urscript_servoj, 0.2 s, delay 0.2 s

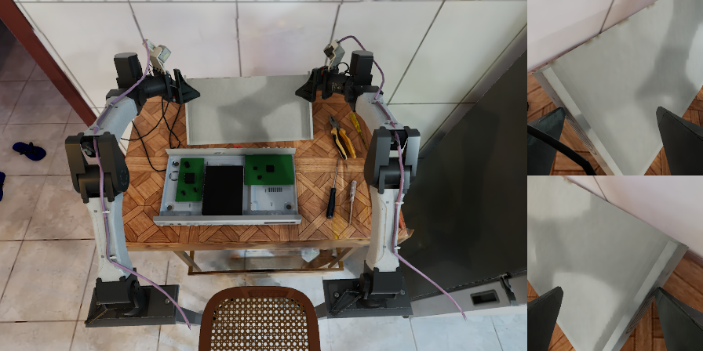R joints -1 142 121 -6 -49 -1, 628 -190 130, 60 74 -30, 66 -67 -33, 87. L joints 1 140 119 -7 49 0, 621 195 136, 59 -74 -31, -65 -67 36, 87. Camera -85 -13 856, 47 -3 -88, -3 -100 1
servoj([-0.0149, 2.4780, 2.1080, -0.1090, -0.8489, -0.0091]) # right
rq_move(0) # right
servoj([0.0248, 2.4470, 2.0813, -0.1302, 0.8618, -0.0031]) # left
rq_move(0) # left

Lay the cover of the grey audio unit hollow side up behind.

servoj([0.0508, 2.6264, 2.1720, -0.0278, -0.9278, 0.0026]) # right
rq_move(1) # right
servoj([-0.0453, 2.6266, 2.1833, -0.0414, 0.9443, -0.0115]) # left
